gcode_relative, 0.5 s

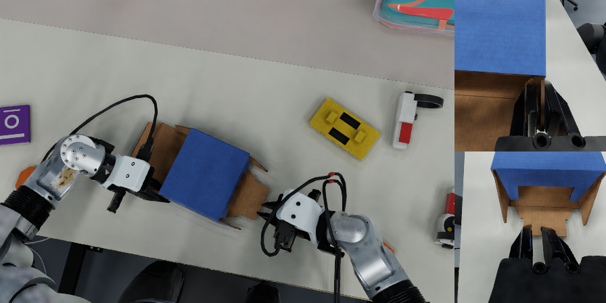R 243 -55 49, 7 80 -60, 99 -10 -2, 10. L 219 116 34, -8 -84 -54, -100 8 2, 4. Camera 115 -26 899, 24 7 -97, 28 -96 0

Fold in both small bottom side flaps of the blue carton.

T1 G91 G1 X-18.8 Y4.1 Z-6.9 A0.2 B-0.2 C-1.5 S60.4
T2 G91 G1 X0.7 Y0.0 Z-1.0 A0.6 B2.7 C0.2 S0.6
